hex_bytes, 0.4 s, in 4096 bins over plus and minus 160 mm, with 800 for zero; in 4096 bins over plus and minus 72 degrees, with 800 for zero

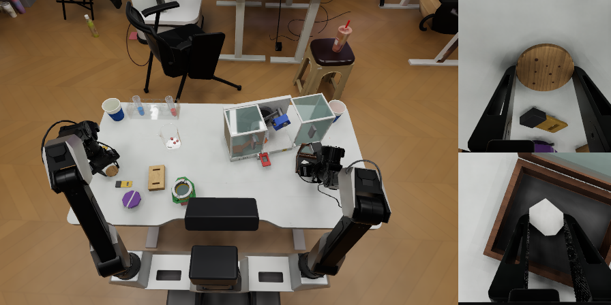R 322 877 462, -12 76 64, 98 0 19, 28. L -471 882 436, 1 100 0, 74 -1 68, 48. Camera 896, 1 86 51, 100 -1 0

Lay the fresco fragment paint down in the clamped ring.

83280A7BE7FE8067FFC2A80080B749800800800957
